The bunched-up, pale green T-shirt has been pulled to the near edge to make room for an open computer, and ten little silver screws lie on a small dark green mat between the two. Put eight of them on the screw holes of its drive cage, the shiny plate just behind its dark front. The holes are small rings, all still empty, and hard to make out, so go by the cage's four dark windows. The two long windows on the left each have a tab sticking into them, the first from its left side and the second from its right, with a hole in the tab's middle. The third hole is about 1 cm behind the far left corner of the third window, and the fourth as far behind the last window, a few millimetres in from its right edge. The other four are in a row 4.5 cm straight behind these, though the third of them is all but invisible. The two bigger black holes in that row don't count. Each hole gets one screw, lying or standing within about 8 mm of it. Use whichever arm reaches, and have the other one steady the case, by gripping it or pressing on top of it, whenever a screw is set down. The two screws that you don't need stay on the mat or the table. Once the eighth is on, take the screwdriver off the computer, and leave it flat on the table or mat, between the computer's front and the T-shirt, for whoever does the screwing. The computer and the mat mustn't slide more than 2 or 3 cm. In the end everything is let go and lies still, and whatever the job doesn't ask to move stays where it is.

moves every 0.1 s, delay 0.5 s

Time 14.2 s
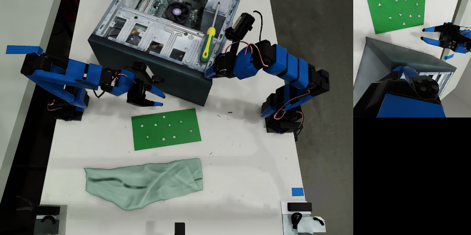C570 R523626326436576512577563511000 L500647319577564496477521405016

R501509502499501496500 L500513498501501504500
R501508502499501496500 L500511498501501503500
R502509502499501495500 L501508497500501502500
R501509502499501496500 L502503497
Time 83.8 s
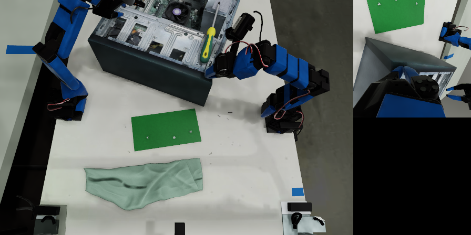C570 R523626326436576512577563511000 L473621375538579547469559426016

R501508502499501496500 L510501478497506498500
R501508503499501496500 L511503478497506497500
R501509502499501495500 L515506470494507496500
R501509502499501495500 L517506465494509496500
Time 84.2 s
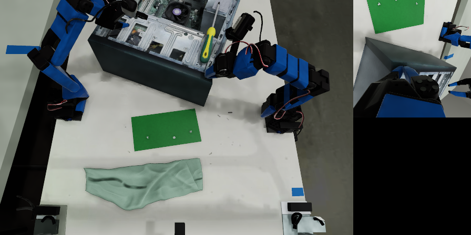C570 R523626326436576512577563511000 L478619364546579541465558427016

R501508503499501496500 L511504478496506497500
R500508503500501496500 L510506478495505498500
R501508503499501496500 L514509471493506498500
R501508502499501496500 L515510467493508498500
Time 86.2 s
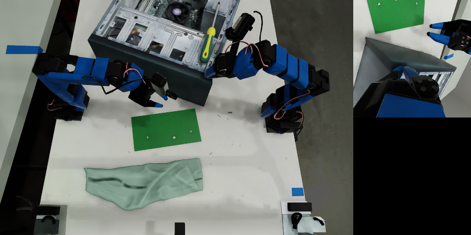C570 R523626326436576512577563511000 L503640314559580494450530419016

R501508502499501496500 L506517485497499502500
R501508502499501496500 L504515489498501502500
R501508502499501496500 L503515491
R501508502500501496500 L502515492499501501500
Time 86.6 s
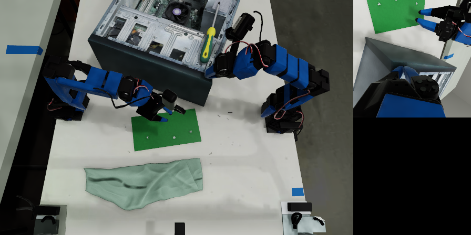C570 R523626326436576512577563511000 L505649307555583489450523417016

R501509502499501496500 L501512493499501502500
R501508502499501495500 L500510494
R501509502499501495500 L502506493
R501508503499501496500 L501504494
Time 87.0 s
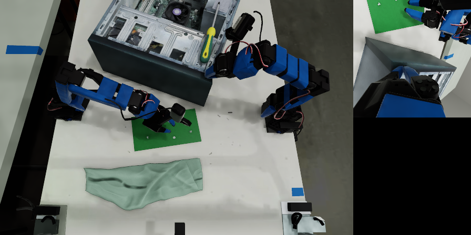C570 R523626326436576512577563511000 L508658303552585487450518415016

R501508502500501496500 L500504495500501501500
R501508502499501496500 L501505495
R501508502499501496500 L500507496
R501508502499501496500 L500506496500501501500
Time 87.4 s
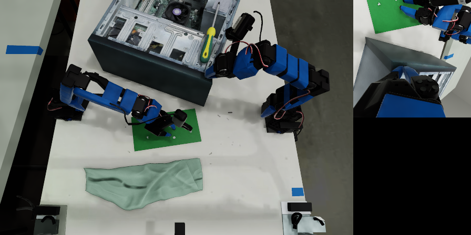C570 R523626326436576512577563511000 L508663302549586487450517415016

R501508502499501496500 L500503496
R501509502499501495500 L500501496
R501508502499501496500 L500499495
R501508503500501496500 L499500496
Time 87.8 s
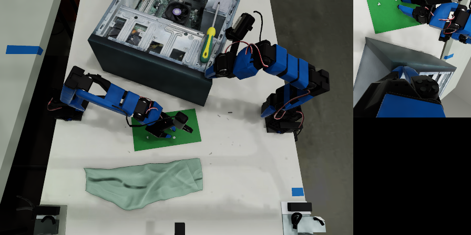C570 R523626326436576512577563511000 L508665301549586487449516415016

R501509502499501495500 L500500496
R501508502499501496500 L500499495
R501508503499501496500 L500499497
R501508502499501496500
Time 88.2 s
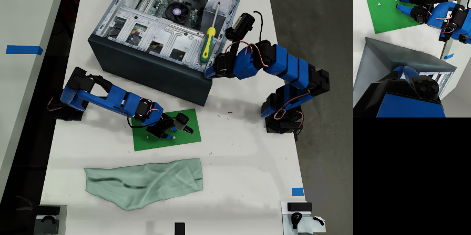C570 R523626326436576512577563511000 L509666301549587487449516415016

R501508502499501496500
R501508502499501496500
R501508502499501496500
R501508502499501496500
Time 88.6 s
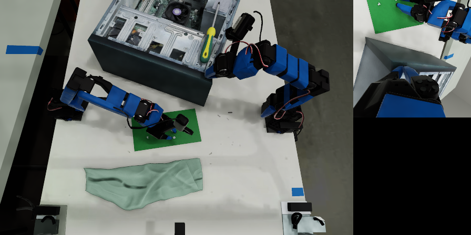C570 R523626326436576512577563511000 L509666300549586487449516416016

R501509502499501495500
R501509502499501495500
R501508502500501496500
R501508502500500496500 L502504499
R501508502499501496500 L504507497
R501509502499501496500 L503506497
R501509502499501495500 L502503499
R502508502499501495500 L501502500500500499484
R501508502499501496500 L500502500500500500484
R500508502499501496500 L499502500500500500492
R501508502499501496500 L499502500
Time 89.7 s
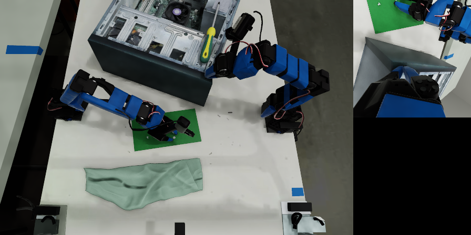C570 R523626326436576512577563511000 L510668299548587486448516416016

R501508502500501496500
R501508502499501496500
R501508502499501496500 L499498501500500499497
R501508502499501496500 L499495501499500498497
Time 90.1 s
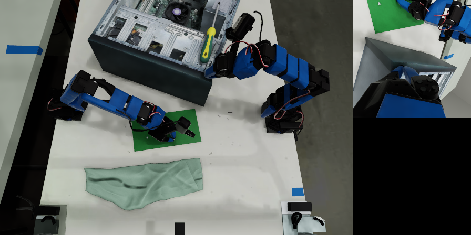C570 R523626326436576512577563511000 L510668299548586486448516416004

R501509502499501495500 L496484505500500496497
R501509502499501495500 L494474510500501493497
R501508502499501496500 L492463518503503490497
R501508502500501496500 L487460526507504491497
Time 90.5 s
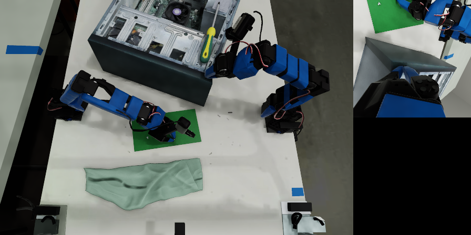C570 R523626326436576512577563511000 L510668299549586486448516416004

R501508502499501496500 L484459533508502492497
R501508502499501496500 L481462536510501495497
R501508502499501496500 L479464538511500496497
R501508502499501495500 L478465539512499497497
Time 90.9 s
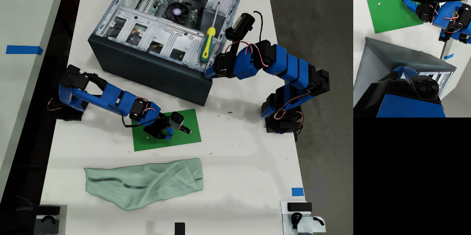C570 R523626326436576512577563511000 L508660301555582485448519417004

R501509502499501495500 L476468541512496499497
R501508503500501496500 L476468542512495499497
R501508503500501496500 L480472536510494499497
R501508502499501496500 L483478530508494500497
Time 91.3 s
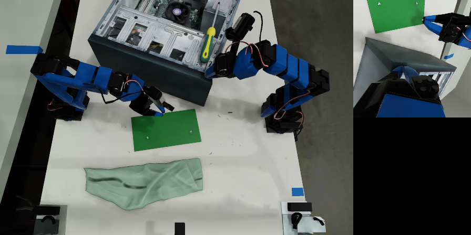C570 R523626326436576512577563511000 L501643313563577492447535423004

R501508502499501496500 L483481530508494501497
R501508502499500496500 L489487519505495500497
R501509502499500495500 L488489519505494501497
R501508502499501496500 L482487527506492503497
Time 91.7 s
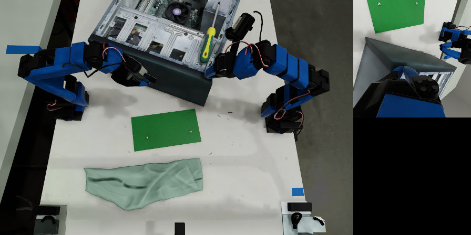C570 R523626326436576512577563511000 L492631329563577508450548428004

R501508502499501496500 L481486532507490503497
R501508502500501496500 L488491520505494502497
R501508503499501496500 L487495520503493504497
R501508502499501495500 L481495528504491506497
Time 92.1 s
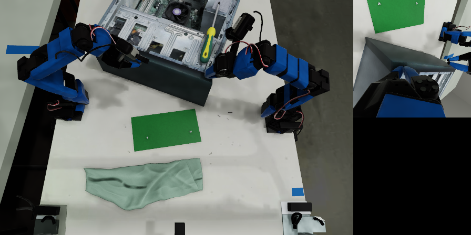C570 R523626326436576512577563511000 L486625339561577519454553429004

R501508502499501496500 L479494533505489506497
R500508503500501496500 L487496519503493503497
R501508503500501496500 L487501519501493504497
R501508502499501496500 L483504526501491506497
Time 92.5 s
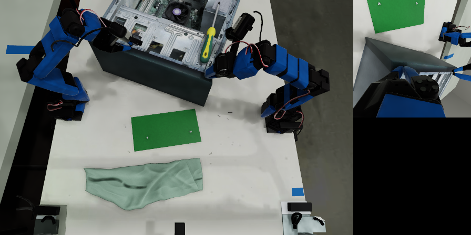C570 R523626326436576512577563511000 L480620349556577531460558429004

R501509502499501495500 L482505526500490506497
R501508502499501496500 L486503519500494504497
R501508503500501496500 L488505515499494503497
R501508502499501496500 L490506512499494502497
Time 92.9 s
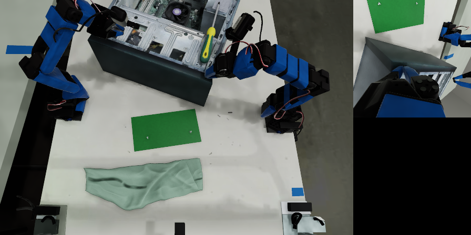C570 R523626326436576512577563511000 L474619359546579540465558427004

R501508502499501496500 L491506511499495502497
R501509502499501495500 L492505510499496502497
R501509502499500495500 L493505508499496501497
R501508503500501496500 L495503507500497501497
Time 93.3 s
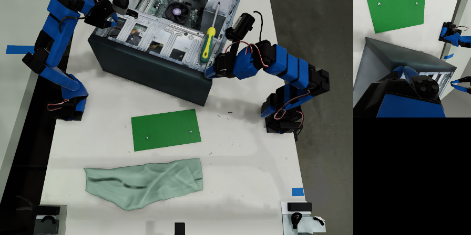C570 R523626326436576512577563511000 L469621368536582544469555423004

R500508502499501496500 L495504507499497501497
R501508502499501496500 L494504507499497501497
R501508502499501496500 L494504506499497501497
R501508502499501496500 L496502505
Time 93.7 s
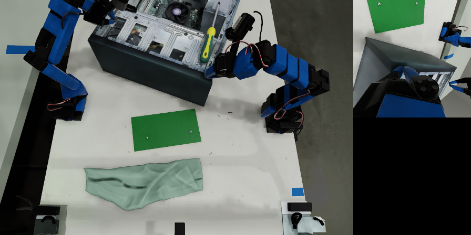C570 R523626326436576512577563511000 L466623372531584545473553420004

R501508502499501496500 L497501503
R501509502499501495500 L497500502
R501509502499501495500 L497500502
R501508502500501496500 L497500502
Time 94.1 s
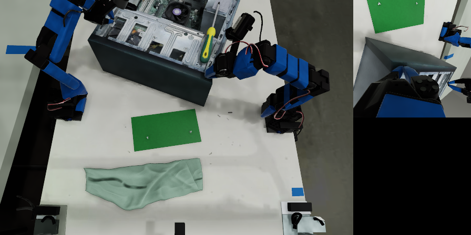C570 R523626326436576512577563511000 L465625374529585544475551418004

R501508502500501496500 L497500502
R501509502499501495500
R501508502499501496500
R501508502500501496500
R501508502499501496500
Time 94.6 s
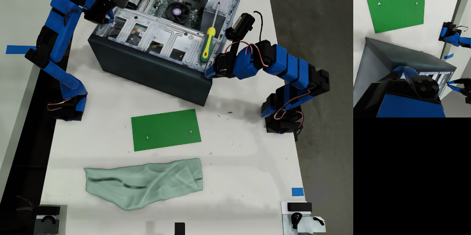C570 R523626326436576512577563511000 L464626375528585544476551417004

R501508502499501496500
R501508502499501496500
R501509502499501495500
R501509502499501495500
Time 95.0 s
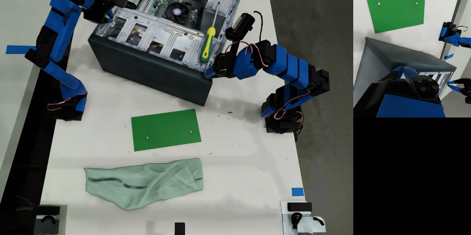C570 R523626326436576512577563511000 L464626375528585544476551417004

R501508502499501496500 L500504500
R501508502499501496500 L500508501499500500497
R501508502499501496500 L499509500
R501508502499501496500 L499506500
R501509502499501495500 L500504500499500500497
R501509502499501495500 L500503499
R501508503499501496500 L500501499500500500514
R501508503499501496500 L500500499500500500514
R501508502499501496500 L500500500500500500511
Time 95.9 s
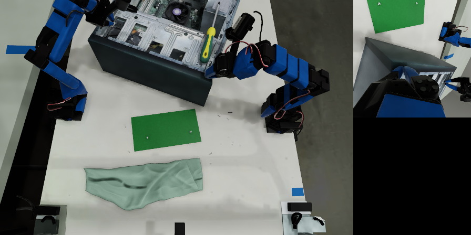C570 R523626326436576512577563511000 L464629376526587543476549416004

R501508502499501496500
R501508502499501496500
R501508502499501496500
R501508502499501496500
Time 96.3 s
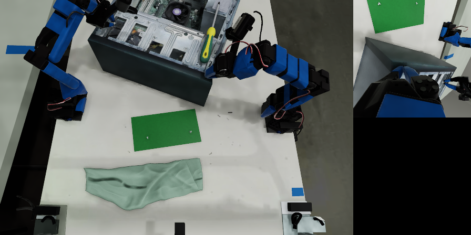C570 R523626326436576512577563511000 L464630376526587543476549416010

R501508502499501496500 L500497500
R501508502499501496500 L501495499
R501509502499501495500 L501489498
R501509502499501495500 L500486496501501499500
R501505502499501496525 L497483489504501497500
R500501503500501496525 L493481482506502496500
R501493503500501497519 L490480480510501494500
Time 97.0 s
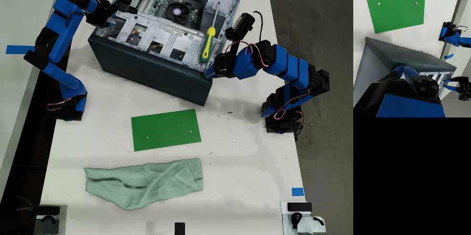C570 R523626326436576512577563511000 L464630376527586543476549416016

R501487503 L489485480511500493500
R504482513502505504500 L490488483512500493500
R506477524505508509500 L491491487511499493500
R508476531506510510500 L494496490506500496500
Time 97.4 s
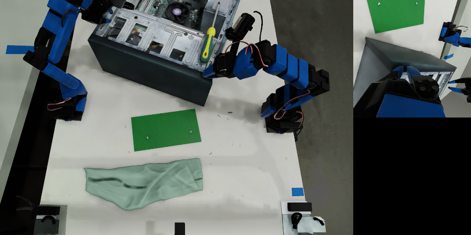C570 R523626326436576512577563511013 L462623373529583547477554419016

R510478533507511508500 L497498494504500498500
R510479533508511508500 L498499496
R510483534507510505500 L499499497
R509485535507510503500
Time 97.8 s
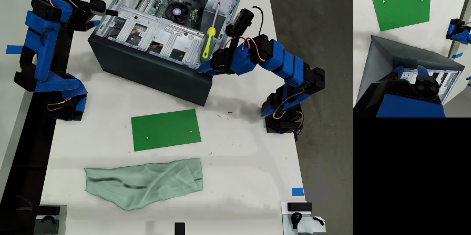C570 R524626330443581514582557505024 L457617366537572559483568428016

R509486532507509503500
R507487523506507504500
R505489517505505503500
R504489516505503502500
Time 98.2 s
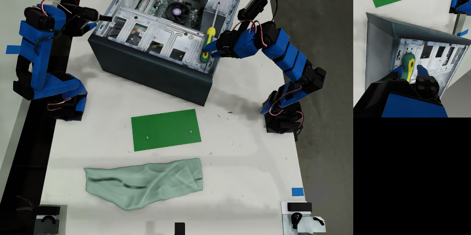C570 R527623344444578528580559494024 L456616363539567563485572432016

R504490514505502501500
R503489511505502502500
R503489509505502503500
R502488507505501503500
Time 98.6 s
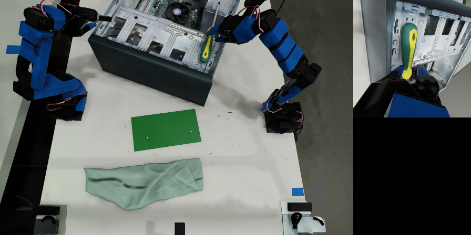C570 R530623356450578537580558486024 L456616363539567563485572432016

R502487506505500503500
R501489505504500502500
R501491504503500502500
R501492503504500502500
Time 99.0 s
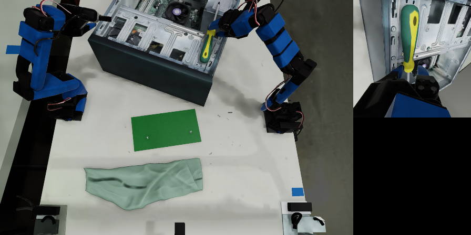C570 R532625361454580540581555482024 L456616363539567563486572432016

R500488502505499503500
R499487501505499504500
R499487500505499504500
R499486500506499504500
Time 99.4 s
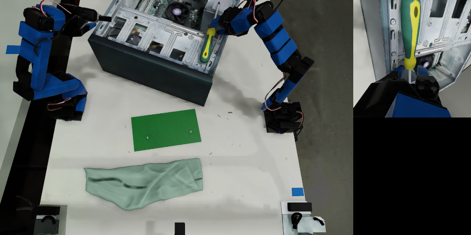C570 R532626363457581540582553479024 L456616363539567563486572432016

R499485500506499504500
R500485500506499504500
R500489501504499503500
R500494500
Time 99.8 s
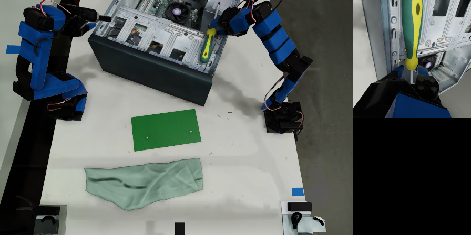C570 R533627364458582539583552478024 L456616363539567563486572432016

R500496500
R500498500
hold
hold
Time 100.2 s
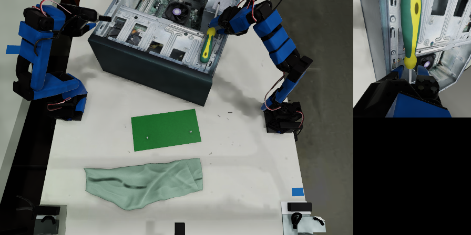C570 R532626364457581540582554480024 L456616363539567563486572432016

hold
hold
hold
hold
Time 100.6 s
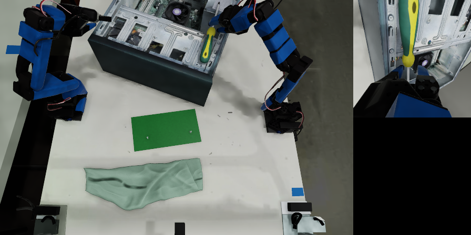C570 R532625364456580541581555481024 L456616363539567563486572432016

R502501506500502500500
R503502513500504500500
R501505515500505500500
R499509513499503499500
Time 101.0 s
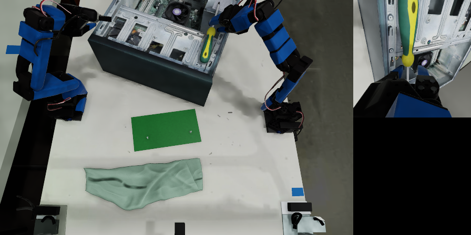C570 R532624364456580542581555481024 L456616363539567563486572432016

R499506508
R499506506
R497507505
R497508504
R497507504
